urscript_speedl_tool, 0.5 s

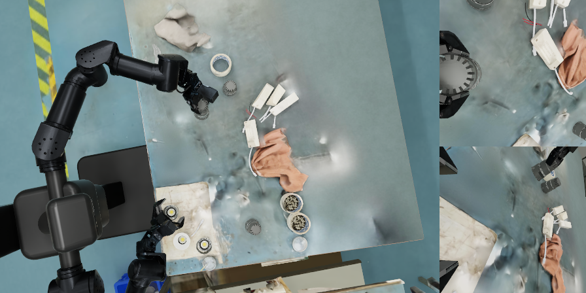R -193 1326 -198, 43 66 62, 67 23 -71, 106. L -80 1330 228, 26 87 -43, -58 -22 -79, 49. Camera 1464, 0 100 4, 100 0 0

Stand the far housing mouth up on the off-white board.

speedl(in_tool([0.150, -0.037, 0.040, 0.29, 0.17, 0.52]), a=5) # right
rq_move(0) # right
speedl(in_tool([0.102, 0.138, -0.016, -0.39, 0.29, -0.47]), a=5) # left
rq_move(167) # left
